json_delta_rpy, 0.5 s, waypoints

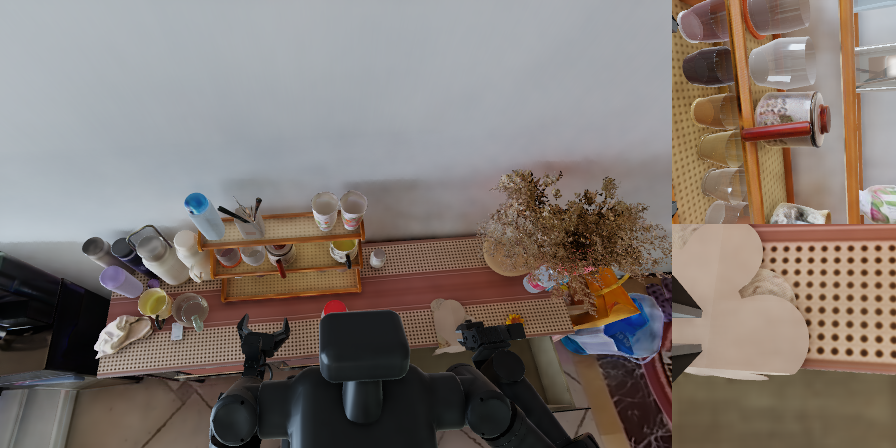R 187 -378 280, 17 2 -99, -98 -9 -17, 20. L 250 237 409, 95 -12 -29, -13 -99 -2, 107. Camera 6 55 1490, 44 -3 -90, -4 -100 1

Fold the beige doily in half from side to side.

{"right": {"position": {"x": 34.2, "y": 3.4, "z": -30.5}, "rotation": {"roll": -1.4, "pitch": 10.0, "yaw": -0.4}}}
